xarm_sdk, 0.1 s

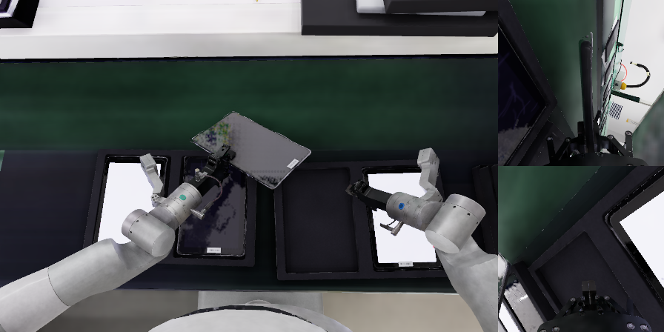R 338 -216 75, 43 42 -80, -46 -66 -59, 0. L 404 72 123, 73 -53 -43, 46 -7 88, 9. Camera 147 1 855, 31 3 -95, 1 -100 -3
right.set_servo_cartesian([337.8, -216.1, 75.0, -143.5, -5.1, -38.9])
right.set_gripper_position(0)
left.set_servo_cartesian([404.4, 71.6, 123.4, 115.8, 11.3, 59.5])
left.set_gripper_position(108)

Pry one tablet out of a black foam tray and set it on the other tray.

right.set_servo_cartesian([339.6, -196.5, 84.5, -140.9, -7.0, -34.1])
left.set_servo_cartesian([412.2, 86.3, 124.9, 117.6, 10.1, 68.6])
left.set_gripper_position(0)
